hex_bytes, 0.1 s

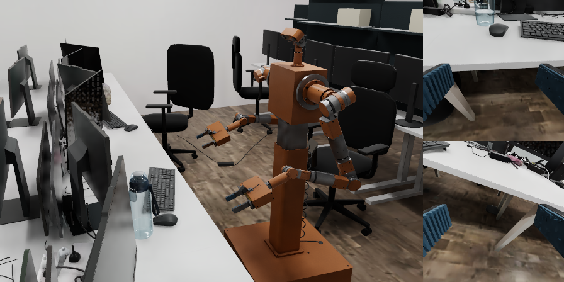R -61 809 2203, -89 36 -27, -39 -31 87, 88. L 88 808 1444, -89 38 -24, -27 -1 96, 88. Base. Camera 867, 0 34 94, 100 0 0

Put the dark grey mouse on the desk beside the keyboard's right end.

8008008008008008000008008008008008008000008337DC7DF
